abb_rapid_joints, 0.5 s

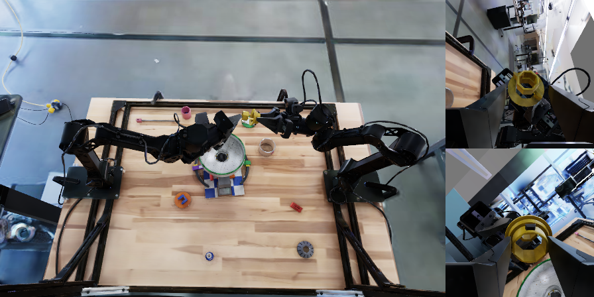R joints -37 80 23 72 -33 50, 147 -112 275, 7 98 20, 75 8 -66, 37. L joints 3 99 65 28 -38 -83, 129 -38 285, 65 -75 -10, -7 -19 98, 46. Camera -314 6 1024, 42 0 -91, 1 -100 1
T_ROB_R: MoveAbsJ [-37.1,80.4,22.5,71.9,-33.0,49.9], vmax, fine, tool0;
T_ROB_R: g_MoveTo 37.3;
T_ROB_L: MoveAbsJ [3.4,99.2,64.8,28.2,-38.2,-83.3], vmax, fine, tool0;
T_ROB_L: g_MoveTo 45.7;

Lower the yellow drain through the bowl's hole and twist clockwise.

T_ROB_R: g_MoveTo 0.0;
T_ROB_L: MoveAbsJ [5.2,102.3,67.8,28.9,-36.3,-83.0], vmax, fine, tool0;
T_ROB_L: g_MoveTo 46.5;
